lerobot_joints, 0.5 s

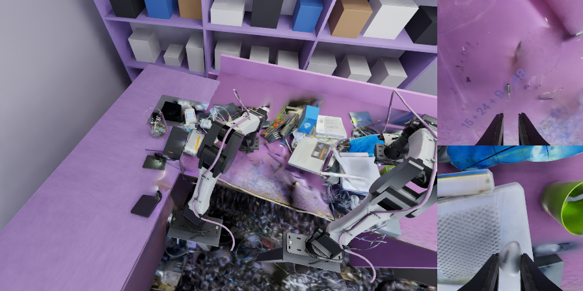R joints -32 113 102 -68 4 -27, 348 -463 131, 11 -16 -98, -11 -98 15, 16. L joints -24 119 89 -60 0 -28, 355 73 30, -1 0 -100, 7 -100 -1, 11. Camera -121 114 831, 52 10 -85, 18 -98 0
{"right_j1.pos": -32.3, "right_j2.pos": 113.3, "right_j3.pos": 102.1, "right_j4.pos": -68.5, "right_j5.pos": 4.2, "right_j6.pos": -26.6, "right_grip.pos": 18, "left_j1.pos": -23.8, "left_j2.pos": 119.1, "left_j3.pos": 88.5, "left_j4.pos": -60.0, "left_j5.pos": 0.1, "left_j6.pos": -28.0, "left_grip.pos": 13}

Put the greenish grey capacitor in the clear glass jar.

{"right_j1.pos": -40.0, "right_j2.pos": 124.6, "right_j3.pos": 114.4, "right_j4.pos": -68.2, "right_j5.pos": 1.4, "right_j6.pos": -36.1, "right_grip.pos": 0, "left_j1.pos": -23.6, "left_j2.pos": 119.2, "left_j3.pos": 88.5, "left_j4.pos": -60.5, "left_j5.pos": 0.2, "left_j6.pos": -28.2, "left_grip.pos": 11}
